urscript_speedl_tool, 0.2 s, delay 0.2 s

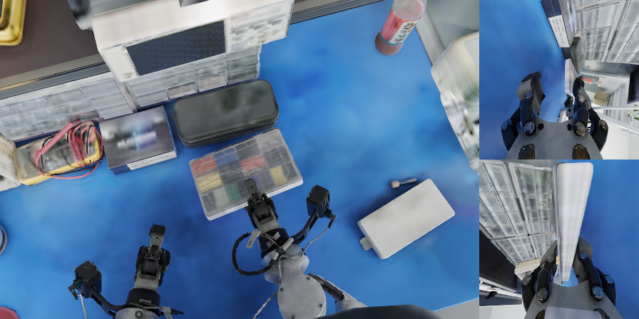R 22 876 212, -32 28 90, 20 95 -23, 20. L -153 869 106, 6 46 89, 20 -88 44, 58. Camera 973, 0 96 29, 100 0 0

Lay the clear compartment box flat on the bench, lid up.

speedl(in_tool([0.002, 0.028, 0.008, -0.08, 0.07, 0.17]), a=5) # right
rq_move(255) # right
speedl(in_tool([-0.034, -0.023, 0.004, 0.08, -0.11, -0.17]), a=5) # left
rq_move(148) # left
